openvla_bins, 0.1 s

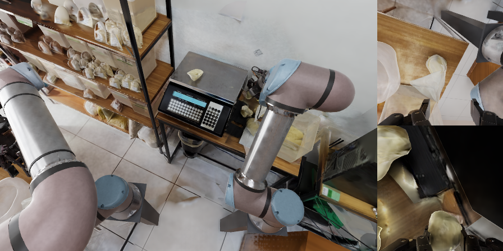R 382 -197 1262, -12 16 98, -58 -81 6, 41. L -548 159 681, 15 86 49, 98 -6 -20, 60. Camera 1058, 2 -48 -88

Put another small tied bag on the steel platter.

128 120 113 128 128 128 2 128 128 128 128 128 128 175
